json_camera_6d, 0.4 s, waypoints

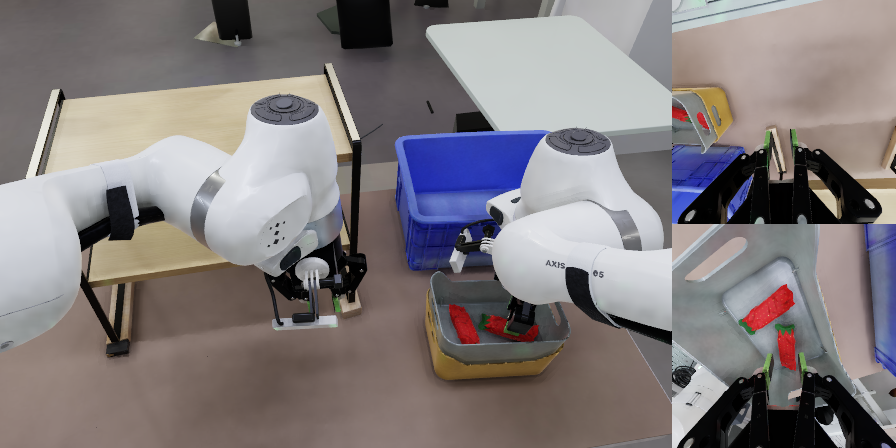R 283 149 849, 0 69 73, 33 -68 65, 42. L -18 116 786, 10 68 72, -99 11 3, 32. Camera 806, 0 -69 -73
{"right": {"position": [0.283, 0.149, 0.849], "rotation": [-0.944, -0.240, 0.226, 0.330, -0.684, 0.650], "gripper": 0.042}, "left": {"position": [-0.018, 0.116, 0.786], "rotation": [0.062, 0.721, -0.690, -0.993, 0.111, 0.027], "gripper": 0.032}}

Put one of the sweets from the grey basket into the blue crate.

{"right": {"position": [0.283, 0.165, 0.869], "rotation": [-0.944, -0.241, 0.227, 0.331, -0.688, 0.646], "gripper": 0.042}, "left": {"position": [-0.018, 0.116, 0.786], "rotation": [0.061, 0.720, -0.691, -0.994, 0.110, 0.026], "gripper": 0.032}}
